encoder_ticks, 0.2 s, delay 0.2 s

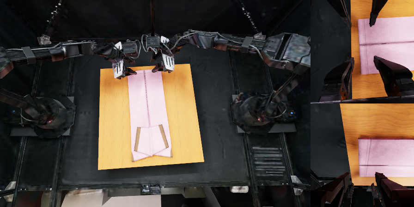R joints -32 13 11 35 40 -57, 195 2 140, -7 61 -79, -99 -11 0, 40. L joints 35 -2 33 -40 30 62, 184 87 140, 4 -62 -78, -100 -8 1, 40. Camera -200 5 840, 30 -1 -95, -2 -100 1
1687,2195,2172,2444,2501,1397,40,2446,2023,2423,1593,2389,2752,40

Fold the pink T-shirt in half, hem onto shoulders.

1682,2207,2185,2466,2484,1367,40,2453,2036,2440,1554,2370,2800,41
